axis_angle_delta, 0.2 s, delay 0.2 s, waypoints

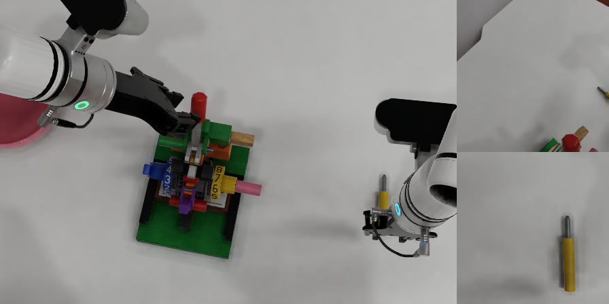R 278 -216 68, 1 1 -100, -19 -98 -1, 29. L 414 37 220, 8 -56 -83, -84 -49 25, 32. Camera 102 9 1035, 30 -3 -95, -9 -100 0

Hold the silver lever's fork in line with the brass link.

right position: 0.0 0.0 0.0; rotation: 0.05 -0.22 0.97 0.1; gripper: 3.0
left position: 1.3 -0.2 -0.2; rotation: -0.89 -0.08 0.45 10.3; gripper: 2.7
